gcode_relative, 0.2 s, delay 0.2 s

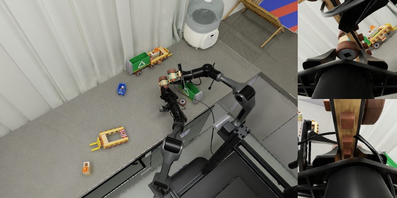R 413 -73 268, 51 83 -24, 84 -41 35, 31. L 409 -28 215, 98 -17 9, -7 -74 -67, 51. Camera -135 486 1302, 43 -30 -85, -58 -81 0

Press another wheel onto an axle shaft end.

T1 G91 G1 X-0.8 Y0.6 Z0.0 A0.0 B0.0 C0.0 S0.0
T2 G91 G1 X0.6 Y1.3 Z0.3 A-0.7 B0.5 C-1.7 S10.2
